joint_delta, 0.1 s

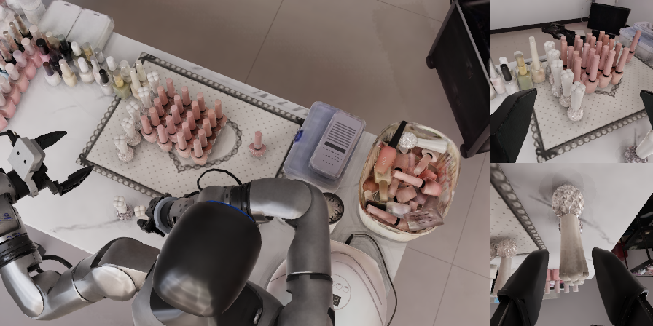R joints -110 0 96 0 -65 -23 26, 131 198 72, 4 60 -80, -99 12 5, 34. L joints 21 41 66 1 -36 21 -82, 166 343 160, 86 -46 -23, -47 -88 4, 82. Camera -163 -116 1320, 34 14 -93, 38 -93 0

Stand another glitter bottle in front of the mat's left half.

R499499492498499508505502
